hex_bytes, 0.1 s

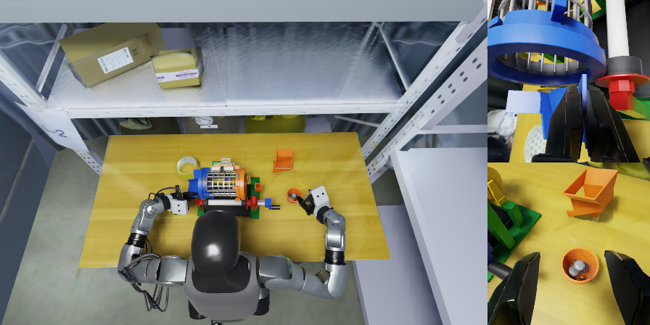R 245 939 358, -40 51 77, 90 3 44, 49. L -165 966 363, 78 45 44, 4 66 -75, 3. Camera 1116, 2 89 46, 100 -2 0

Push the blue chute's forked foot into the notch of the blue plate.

80080080080080080062180880C813800800800FFF
